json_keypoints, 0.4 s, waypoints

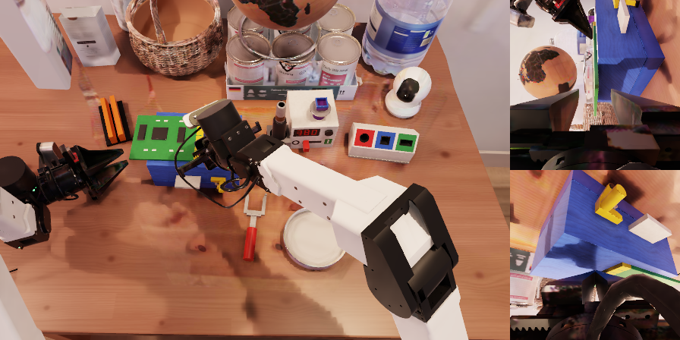R 443 95 99, 58 40 -71, -57 82 -1, 0. L 407 265 93, 52 -85 -3, -2 2 -100, 37. Camera 4 -3 778, 49 1 -87, 3 -100 1
{"right": {"points": [373.0, 46.5, 184.1, 448.9, 86.4, 99.5, 437.4, 102.8, 99.3]}, "left": {"points": [344.4, 367.8, 96.4, 406.1, 265.8, 64.3, 407.2, 264.6, 121.7]}}

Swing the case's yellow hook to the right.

{"right": {"points": [310.4, 38.2, 200.6, 396.1, 52.5, 115.4, 388.8, 91.8, 124.6]}, "left": {"points": [362.4, 333.3, 93.3, 426.1, 232.5, 64.2, 427.1, 231.4, 115.8]}}
